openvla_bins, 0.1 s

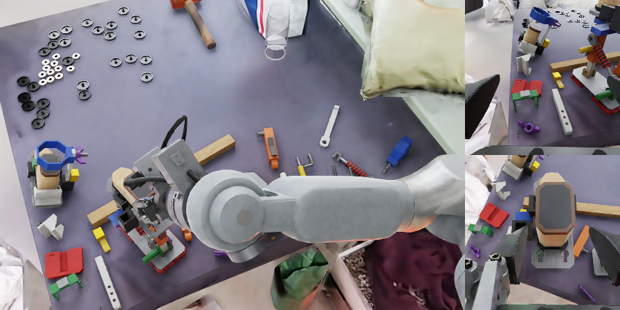R -140 65 830, -45 0 89, 74 -56 38, 59. L -271 271 815, -25 -63 73, 96 -23 13, 98. Camera 1030, 0 -55 -84

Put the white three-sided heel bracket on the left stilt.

126 128 129 128 129 128 151 128 128 128 128 128 128 255
